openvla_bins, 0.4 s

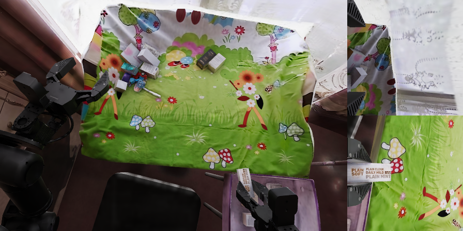R 238 229 607, -6 -24 97, 99 -10 4, 34. L -243 -159 571, 36 -79 50, 93 37 -8, 108. Camera 856, 1 -28 -96

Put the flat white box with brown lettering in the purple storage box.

173 168 155 128 136 155 32 128 128 128 128 128 128 255
